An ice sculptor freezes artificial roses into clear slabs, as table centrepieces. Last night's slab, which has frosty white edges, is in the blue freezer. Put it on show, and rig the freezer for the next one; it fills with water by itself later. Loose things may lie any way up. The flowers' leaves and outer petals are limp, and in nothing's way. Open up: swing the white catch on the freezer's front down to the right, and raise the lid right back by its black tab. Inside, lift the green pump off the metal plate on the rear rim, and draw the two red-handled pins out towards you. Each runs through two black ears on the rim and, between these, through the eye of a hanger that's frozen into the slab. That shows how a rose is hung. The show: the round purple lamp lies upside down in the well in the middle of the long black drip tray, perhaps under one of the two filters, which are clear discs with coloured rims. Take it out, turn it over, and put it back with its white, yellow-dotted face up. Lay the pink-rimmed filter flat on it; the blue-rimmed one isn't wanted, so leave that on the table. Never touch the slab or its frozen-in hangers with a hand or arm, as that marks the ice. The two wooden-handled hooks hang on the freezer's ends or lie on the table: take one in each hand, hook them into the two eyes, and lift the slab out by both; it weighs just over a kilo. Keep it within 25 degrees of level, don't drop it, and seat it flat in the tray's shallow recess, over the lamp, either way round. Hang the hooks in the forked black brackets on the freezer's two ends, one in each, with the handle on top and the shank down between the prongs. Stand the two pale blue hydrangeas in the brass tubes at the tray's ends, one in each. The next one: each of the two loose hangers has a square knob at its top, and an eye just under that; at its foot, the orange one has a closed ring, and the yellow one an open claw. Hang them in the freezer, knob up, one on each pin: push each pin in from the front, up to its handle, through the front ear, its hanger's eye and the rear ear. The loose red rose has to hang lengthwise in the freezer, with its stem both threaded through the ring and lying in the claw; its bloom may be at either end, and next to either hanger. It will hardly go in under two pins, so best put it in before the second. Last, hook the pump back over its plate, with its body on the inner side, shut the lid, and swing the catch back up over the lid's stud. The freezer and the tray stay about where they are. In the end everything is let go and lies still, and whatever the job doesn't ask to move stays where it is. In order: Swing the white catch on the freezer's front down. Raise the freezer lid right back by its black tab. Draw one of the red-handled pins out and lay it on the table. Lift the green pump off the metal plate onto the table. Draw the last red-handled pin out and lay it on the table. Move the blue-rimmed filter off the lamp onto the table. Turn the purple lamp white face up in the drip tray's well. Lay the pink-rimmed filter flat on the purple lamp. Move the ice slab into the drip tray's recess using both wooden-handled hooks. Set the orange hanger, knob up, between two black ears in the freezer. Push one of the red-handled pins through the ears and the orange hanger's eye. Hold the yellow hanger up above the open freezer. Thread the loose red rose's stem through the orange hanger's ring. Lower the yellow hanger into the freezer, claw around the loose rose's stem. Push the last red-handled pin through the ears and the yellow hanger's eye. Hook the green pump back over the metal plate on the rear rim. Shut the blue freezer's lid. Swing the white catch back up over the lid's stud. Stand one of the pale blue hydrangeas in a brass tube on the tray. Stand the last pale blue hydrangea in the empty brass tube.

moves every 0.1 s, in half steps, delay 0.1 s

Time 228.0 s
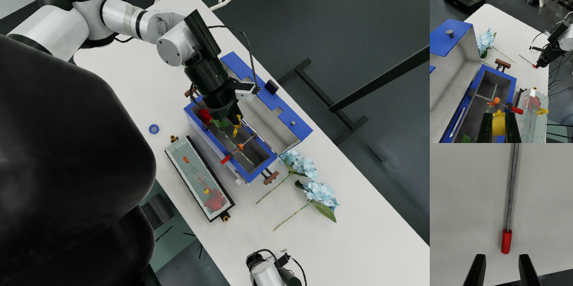C577 R540711176498600490544492411036e483632162 L518636298555562444451469418012e424601355

R493508485512510504500e491500499
R495502494504504501500e496500499
hold
hold
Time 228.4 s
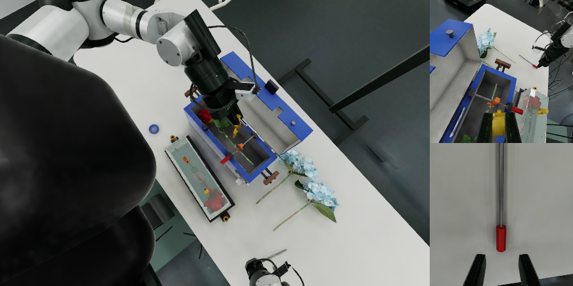C577 R539712173496600498539499408036e481632161 L518636298555562444451469418012e424601355

hold
hold
L495506504502502501490e497500500
L482520512509508501490e489500502
L465536525517516500490e479498505
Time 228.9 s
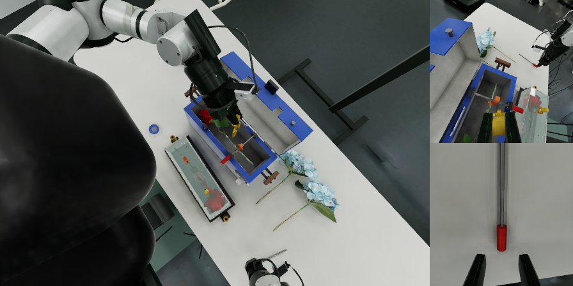C577 R538712173496600498539500408036e481632161 L517637299554563444450471419012e423601355

L451550531523524499490e471498506
L441556534524528500490e467498506
L437556534522528501490e468496504
L439548530519528501490e470496504
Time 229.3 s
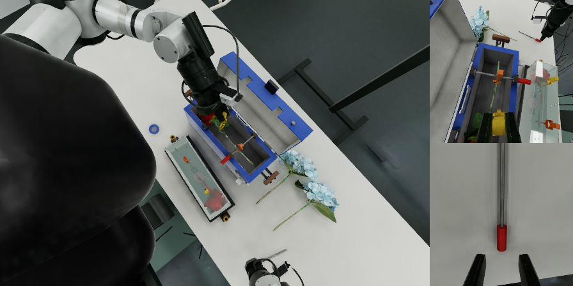C577 R538712173496600498539500408036e481632161 L505648306543572446433486427012e417601356

L449540523515522503490e478496504
L469522512509514501490e487498501
L487510505503506502490e494498501
hold
